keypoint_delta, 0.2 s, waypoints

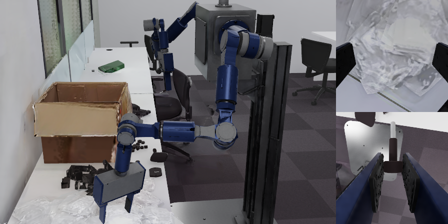R 0 552 1862, 9 99 -11, -20 13 97, 19. L -169 740 1082, -17 96 21, 78 1 62, 86. Base. Camera 867, 0 34 94, 100 0 0

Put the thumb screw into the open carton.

R466492485483501500489499479
